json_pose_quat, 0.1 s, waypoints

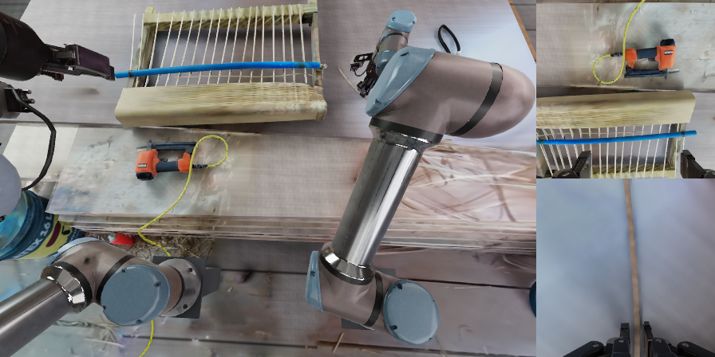R 766 -353 53, -1 0 -100, -61 79 0, 16. L 376 341 540, 50 0 -87, -1 100 0, 88. Camera 75 -2 866, 34 4 -94, 5 -100 -2
{"right": {"position": [0.766, -0.353, 0.053], "rotation": [0.003, 0.323, -0.946, -0.001], "gripper": 0.016}, "left": {"position": [0.376, 0.341, 0.540], "rotation": [0.258, -0.005, 0.966, 0.001], "gripper": 0.088}}

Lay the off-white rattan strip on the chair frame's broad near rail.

{"right": {"position": [0.766, -0.352, 0.046]}}
